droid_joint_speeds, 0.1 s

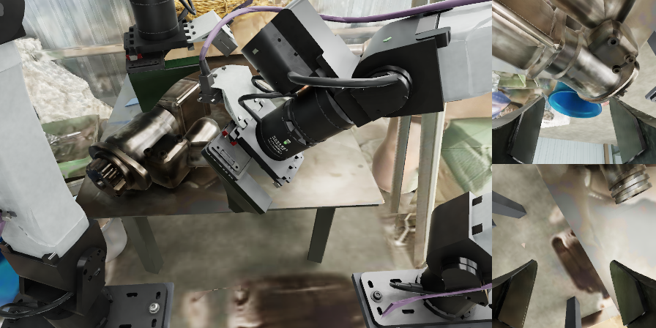R joints 60 61 36 -22 1 0, 138 13 92, 34 59 -73, 87 -49 0, 87. L joints -19 96 89 -80 -1 60, 287 165 159, 5 0 -100, -98 -19 -5, 77. Camera -181 24 428, 73 -2 -69, -5 -100 -2

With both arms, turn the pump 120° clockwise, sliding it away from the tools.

[0.00, -0.03, -0.02, 0.03, -0.01, 0.02, 0.00, 0.22, -0.21, -0.20, 0.24, -0.13, -0.07, 0.12]
